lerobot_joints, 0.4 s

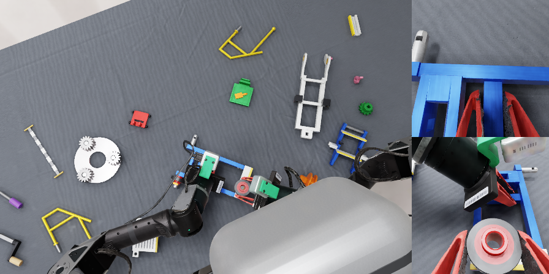R joints -23 138 -26 -111 -74 56, 225 -49 96, 60 60 -53, 68 -73 -4, 43. L joints 5 152 -52 82 70 -55, 330 -1 22, 47 -51 -72, -73 -68 1, 16. Camera 217 68 923, 21 -10 -97, -44 -90 0
{"right_j1.pos": -23.1, "right_j2.pos": 137.6, "right_j3.pos": -26.3, "right_j4.pos": -110.7, "right_j5.pos": -74.2, "right_j6.pos": 56.3, "right_grip.pos": 48, "left_j1.pos": 4.7, "left_j2.pos": 151.5, "left_j3.pos": -51.9, "left_j4.pos": 82.0, "left_j5.pos": 69.5, "left_j6.pos": -55.4, "left_grip.pos": 18}

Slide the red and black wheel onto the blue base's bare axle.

{"right_j1.pos": -16.4, "right_j2.pos": 135.7, "right_j3.pos": -27.2, "right_j4.pos": -104.8, "right_j5.pos": -72.7, "right_j6.pos": 61.5, "right_grip.pos": 0, "left_j1.pos": 4.6, "left_j2.pos": 151.7, "left_j3.pos": -51.8, "left_j4.pos": 82.6, "left_j5.pos": 69.4, "left_j6.pos": -55.5, "left_grip.pos": 0}
